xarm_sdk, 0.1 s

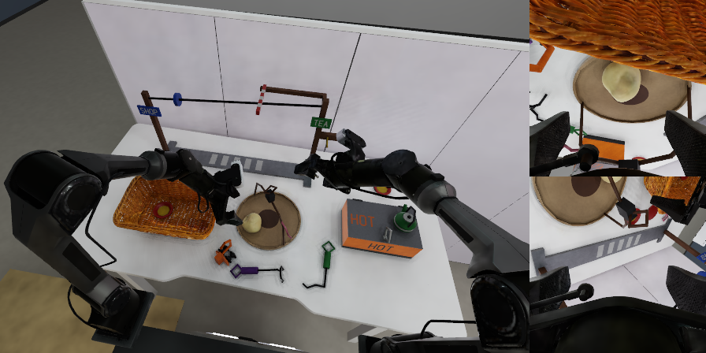R 335 -93 244, 36 64 -67, -23 76 60, 100. L 282 100 117, 12 -52 -85, 95 31 -6, 90. Camera -95 -26 758, 62 8 -78, 17 -98 3
right.set_servo_cartesian([335.2, -92.8, 244.2, 138.2, 25.2, 176.1])
right.set_gripper_position(850)
left.set_servo_cartesian([282.3, 100.0, 116.9, -175.9, 31.9, 110.6])
left.set_gripper_position(768)

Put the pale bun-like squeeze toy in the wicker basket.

left.set_servo_cartesian([282.0, 101.9, 108.7, -178.5, 31.7, 106.1])
left.set_gripper_position(760)
